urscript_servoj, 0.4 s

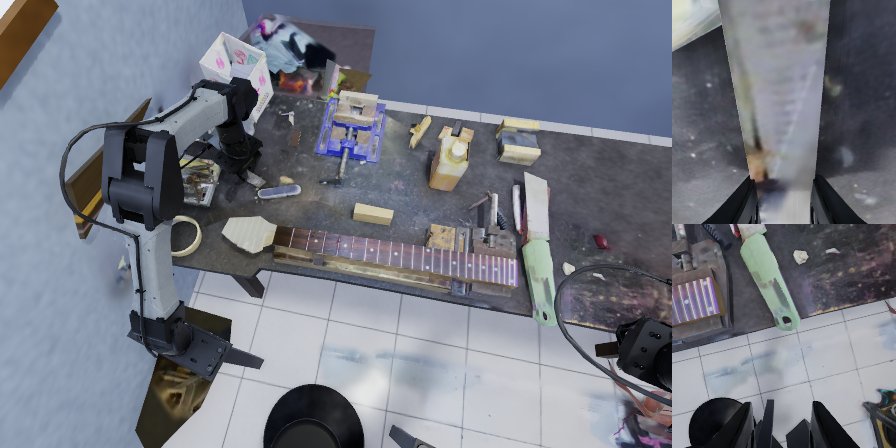R joints -13 77 98 -83 -6 -12, 276 -359 306, 49 -2 -87, 1 -100 2, 28. L joints 10 127 100 -66 1 -70, 403 378 22, -6 -2 -100, 98 -17 -6, 27. Camera 60 -26 804, 36 17 -92, 42 -91 0
servoj([-0.2291, 1.3366, 1.7152, -1.4457, -0.0964, -0.2172]) # right
rq_move(181) # right
servoj([0.1716, 2.2243, 1.7434, -1.1578, 0.0105, -1.2268]) # left
rq_move(185) # left

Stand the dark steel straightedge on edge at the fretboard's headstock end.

servoj([0.1170, 2.0943, 1.7694, -1.1822, -0.0478, -1.0531]) # left
rq_move(255) # left
